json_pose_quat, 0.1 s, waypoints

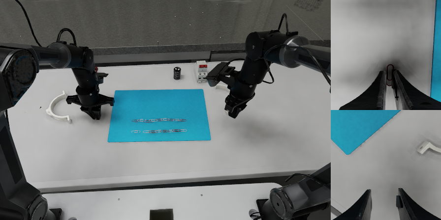R 260 -222 99, -3 0 -100, 75 -66 -2, 26. L 333 209 13, -1 -1 -100, -10 -99 1, 8. Camera -148 -5 596, 64 -2 -76, -4 -100 0
{"right": {"position": [0.260, -0.222, 0.099], "rotation": [0.005, -0.910, -0.413, 0.015], "gripper": 0.026}, "left": {"position": [0.333, 0.209, 0.013], "rotation": [0.003, 0.999, -0.052, -0.003], "gripper": 0.008}}

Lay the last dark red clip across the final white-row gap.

{"right": {"position": [0.260, -0.222, 0.100], "rotation": [0.006, -0.912, -0.410, 0.014], "gripper": 0.027}, "left": {"position": [0.314, 0.168, 0.042], "rotation": [0.000, 0.989, -0.147, -0.001], "gripper": 0.000}}
